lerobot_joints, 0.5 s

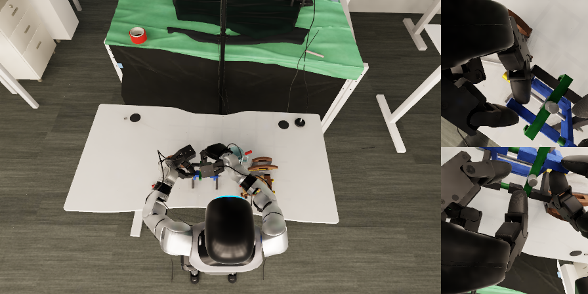R joints -51 -10 44 23 -30 18 24, 337 63 141, -19 28 -94, 73 68 5, 22, tips 3 68 130, 2 98 125, -44 44 62. L joints -34 38 -27 13 3 49 -35, 310 129 112, -39 -63 -66, -86 0 51, 13, tips 18 -72 127, 17 -87 130, -33 -36 59. Camera -133 37 1129, 50 -3 -87, -1 -100 2
{"right_j1.pos": -50.8, "right_j2.pos": -10.5, "right_j3.pos": 44.2, "right_j4.pos": 23.3, "right_j5.pos": -29.9, "right_j6.pos": 17.7, "right_j7.pos": 23.8, "right_grip.pos": 22, "right_thumb_x.pos": 3.5, "right_thumb_y.pos": 68.2, "right_thumb_z.pos": 130.2, "right_index_x.pos": 1.8, "right_index_y.pos": 98.4, "right_index_z.pos": 125.5, "right_middle_x.pos": -43.6, "right_middle_y.pos": 44.5, "right_middle_z.pos": 62.1, "left_j1.pos": -33.7, "left_j2.pos": 37.9, "left_j3.pos": -26.7, "left_j4.pos": 13.5, "left_j5.pos": 3.1, "left_j6.pos": 49.4, "left_j7.pos": -34.8, "left_grip.pos": 13, "left_thumb_x.pos": 17.6, "left_thumb_y.pos": -71.6, "left_thumb_z.pos": 127.5, "left_index_x.pos": 17.3, "left_index_y.pos": -87.2, "left_index_z.pos": 129.8, "left_middle_x.pos": -32.8, "left_middle_y.pos": -36.5, "left_middle_z.pos": 59.0}

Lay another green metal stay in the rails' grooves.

{"right_j1.pos": -42.2, "right_j2.pos": -27.8, "right_j3.pos": 42.0, "right_j4.pos": 2.8, "right_j5.pos": -31.1, "right_j6.pos": 15.7, "right_j7.pos": 29.2, "right_grip.pos": 28, "right_thumb_x.pos": 3.5, "right_thumb_y.pos": 68.5, "right_thumb_z.pos": 130.2, "right_index_x.pos": 2.0, "right_index_y.pos": 97.9, "right_index_z.pos": 125.3, "right_middle_x.pos": -43.6, "right_middle_y.pos": 44.5, "right_middle_z.pos": 62.1, "left_j1.pos": -33.7, "left_j2.pos": 37.9, "left_j3.pos": -26.7, "left_j4.pos": 13.5, "left_j5.pos": 3.1, "left_j6.pos": 49.4, "left_j7.pos": -34.8, "left_grip.pos": 0, "left_thumb_x.pos": 17.7, "left_thumb_y.pos": -72.3, "left_thumb_z.pos": 127.1, "left_index_x.pos": 17.2, "left_index_y.pos": -87.5, "left_index_z.pos": 130.0, "left_middle_x.pos": -32.8, "left_middle_y.pos": -36.5, "left_middle_z.pos": 58.9}
